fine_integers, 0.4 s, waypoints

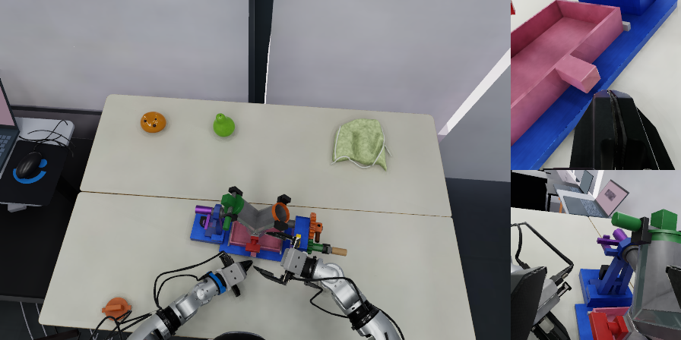R 291 -25 211, 34 93 -12, 92 -30 24, 81. L 305 12 27, 61 -71 -36, -79 -54 -28, 0. Camera 39 -18 1109, 47 3 -88, 6 -100 0
29132,-2480,21077,-14676,-13233,-15387,8100,30481,1173,2748,19773,-12951,15558,0

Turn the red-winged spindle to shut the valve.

29087,-2487,21019,-14697,-13238,-15359,8175,25897,917,6067,20496,-8861,18556,0
